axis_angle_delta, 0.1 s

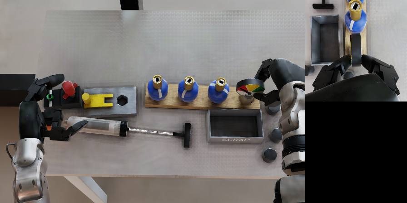R 374 -214 62, 1 47 -88, 100 -5 -1, 15, tips -11 73 126, -11 95 124, -47 42 59. L 313 187 156, 50 -86 -2, 86 50 0, 96, tips 17 29 123, 16 142 132, 45 42 56. Camera 8 -4 865, 39 4 -92, 2 -100 -3

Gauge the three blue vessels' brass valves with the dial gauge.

right position: 0.0 -0.1 1.8; rotation: -0.20 -0.88 0.42 0.3; gripper: 0.0; thumb: 0.0 0.0 0.0
left position: 0.0 0.0 0.0
